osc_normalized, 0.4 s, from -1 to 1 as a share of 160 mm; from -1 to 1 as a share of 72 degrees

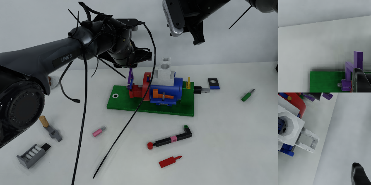R 538 -54 220, 48 45 -76, 74 26 62, 19. L 524 70 118, 58 -8 -81, -13 -99 0, 13. Camera -12 20 547, 69 4 -72, 0 -100 -5

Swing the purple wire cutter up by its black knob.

[0.000, 0.000, 0.000, 0.000, 0.000, 0.000, 0.61, 0.164, -0.024, -0.095, 0.000, 0.000, 0.000, 0.83]
